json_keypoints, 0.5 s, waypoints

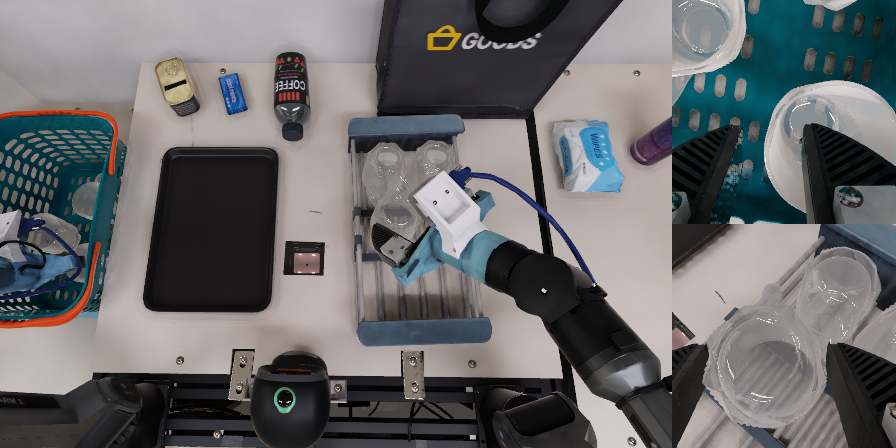R 285 -118 271, 53 48 -70, 67 -74 -1, 68. L 235 493 88, 28 -2 -96, 19 -98 7, 32. Camera 108 -28 832, 28 1 -96, 1 -100 -1
{"right": {"points": [221.5, -175.8, 355.2, 255.4, -85.2, 271.5, 314.5, -150.9, 271.0]}, "left": {"points": [201.2, 495.2, 203.1, 239.5, 467.7, 89.7, 229.6, 518.9, 86.0]}}

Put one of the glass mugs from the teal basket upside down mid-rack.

{"right": {"points": [233.3, -171.3, 314.7, 282.0, -95.4, 232.1, 313.3, -131.0, 231.5]}, "left": {"points": [201.3, 495.5, 193.3, 236.7, 483.9, 78.8, 232.9, 503.5, 77.4]}}
